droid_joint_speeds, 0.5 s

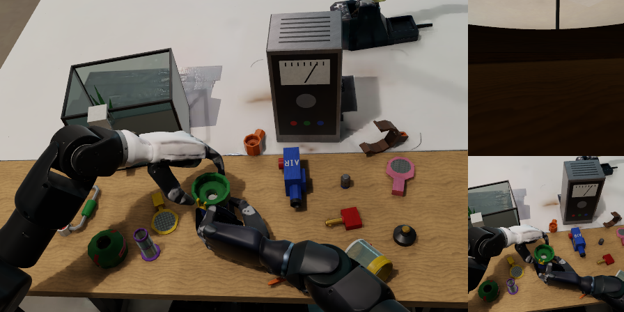R joints -34 -20 56 22 -141 19 -36, 440 30 32, 81 54 -21, -55 83 1, 47, tips -18 69 182, -20 138 190, -26 87 129, -44 91 126, -64 96 121. L joints -39 17 -20 -1 42 4 -60, 445 41 76, -28 -40 -87, 80 -60 2, 58, tips 9 85 159, 9 168 163, 19 114 109, 36 109 105, 54 114 103. Camera 12 -189 710, 60 23 -76, 19 -97 -14

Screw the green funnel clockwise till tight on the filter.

[0.00, 0.00, 0.00, 0.01, 0.00, 0.01, -0.01, 1.00, 0.000, 0.000, 0.000, 0.000, 0.000, 0.000, 0.000, 0.000, 0.000, 0.000, 0.000, 0.000, 0.000, 0.000, 0.000, -0.31, 0.17, -0.30, 0.58, -0.53, -0.71, 0.18, 0.83, 0.000, 0.000, 0.000, 0.000, 0.000, 0.000, 0.000, 0.000, 0.000, 0.000, 0.000, 0.000, 0.000, 0.000, 0.000]
